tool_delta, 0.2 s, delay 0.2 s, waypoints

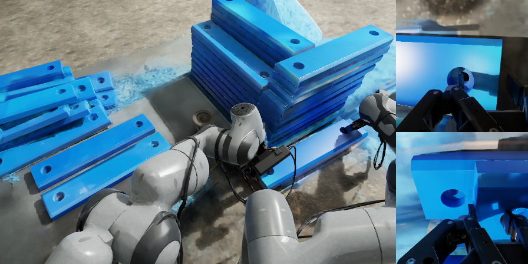R 643 897 796, -19 92 35, -87 0 -49, 34. L 241 894 568, 33 94 -5, -82 26 -51, 56. Camera 939, 0 76 65, 100 0 0

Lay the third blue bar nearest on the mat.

R500500500500500500466 L497502512500500500499
